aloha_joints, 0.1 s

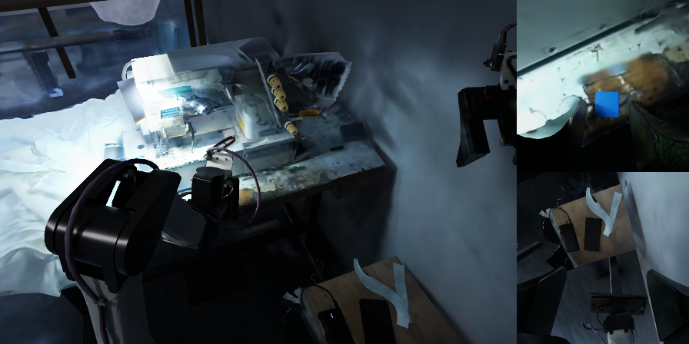R joints 15 87 112 -86 7 11, 284 -252 306, 49 0 -87, 2 -100 2, 87. L joints -16 106 38 40 -8 -4, 428 211 19, 88 -10 -47, -12 -99 -1, 46. Camera -105 122 664, 70 0 -71, 0 -100 0
[-0.278, 1.856, 0.670, 0.697, -0.142, -0.070, 0.52, 0.256, 1.516, 1.950, -1.505, 0.129, 0.196, 1.00]

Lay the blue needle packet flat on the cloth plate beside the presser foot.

[-0.279, 1.862, 0.684, 0.648, -0.145, -0.067, 0.53, 0.256, 1.516, 1.950, -1.505, 0.129, 0.196, 1.00]
